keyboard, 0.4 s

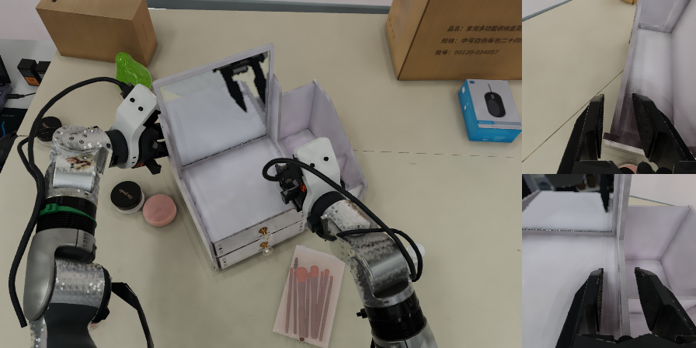R 43 543 337, -41 37 83, 90 0 45, 29. L -127 542 389, 66 52 55, 64 0 -77, 26. Camera 668, 0 86 51, 100 0 0

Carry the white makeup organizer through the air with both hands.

R> d5 r12 s7 L> a20 r27 s10 q1
